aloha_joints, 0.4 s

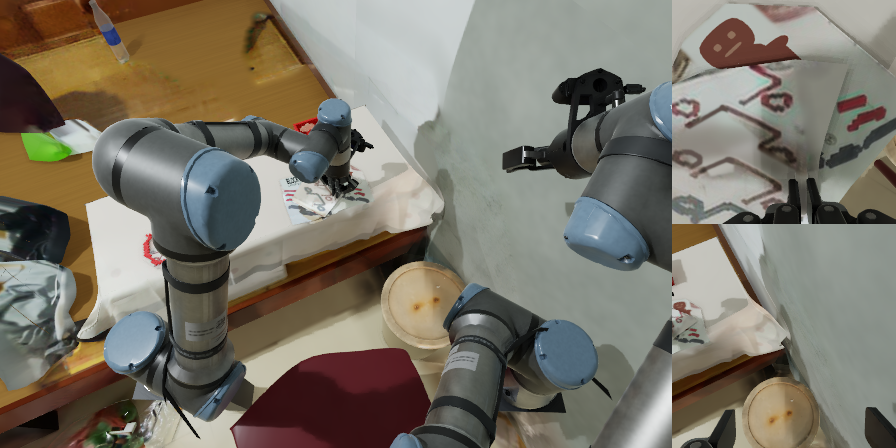R joints 59 -145 115 -84 -74 -28, 265 -317 428, 48 3 -87, 1 -100 -3, 87. L joints -115 -116 -104 -50 90 5, 480 36 34, 0 0 -100, -50 -87 0, 9. Camera -169 0 963, 51 3 -86, 3 -100 -2
[-2.000, -2.032, -1.818, -0.866, 1.573, 0.088, 0.10, 1.027, -2.538, 2.001, -1.460, -1.295, -0.488, 1.00]

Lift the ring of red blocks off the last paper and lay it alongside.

[-1.999, -1.999, -1.799, -0.919, 1.573, 0.093, 0.38, 1.027, -2.538, 2.001, -1.460, -1.295, -0.488, 1.00]
